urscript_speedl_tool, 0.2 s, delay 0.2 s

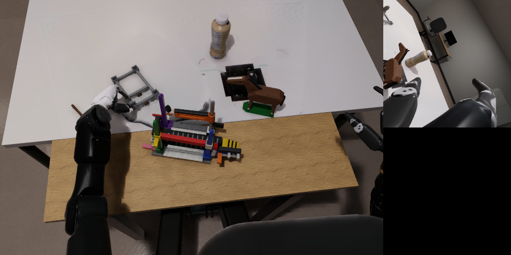R 380 556 339, -59 1 81, 36 -89 27, 72, tips -1 73 174, -2 158 178, -14 100 120, -32 100 120, -50 102 118. L -204 807 496, 57 78 28, -48 3 88, 28, tips -1 99 165, -5 144 174, 7 102 116, 26 106 115, 44 111 111. Camera 872, 0 90 45, 100 0 0

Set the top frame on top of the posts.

speedl(in_tool([0.000, 0.000, 0.000, 0.00, 0.00, 0.00]), a=5) # right
rq_move(61) # right
set_thumb([0.000, 0.000, 0.000]) # right
set_index([0.000, 0.000, 0.000]) # right
set_middle([0.000, 0.000, 0.000]) # right
set_ring([0.000, 0.000, 0.000]) # right
set_little([0.000, 0.000, 0.000]) # right
speedl(in_tool([-0.001, 0.005, 0.026, 0.02, 0.20, -0.13]), a=5) # left
rq_move(186) # left
set_thumb([0.000, 0.000, 0.000]) # left
set_index([0.000, 0.000, 0.000]) # left
set_middle([0.000, 0.000, 0.000]) # left
set_ring([0.000, 0.000, 0.000]) # left
set_little([0.000, 0.000, 0.000]) # left
